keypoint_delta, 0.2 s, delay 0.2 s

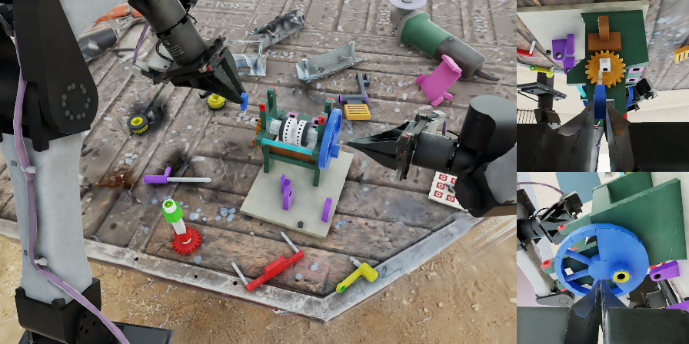R 130 455 417, -85 11 51, -9 93 -36, 0. L -69 394 481, 38 91 -15, 40 -2 91, 11. Camera 558, -6 78 62, 100 8 0

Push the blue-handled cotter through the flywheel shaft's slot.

R500500500500500500500500500 L508509503516489480526488499
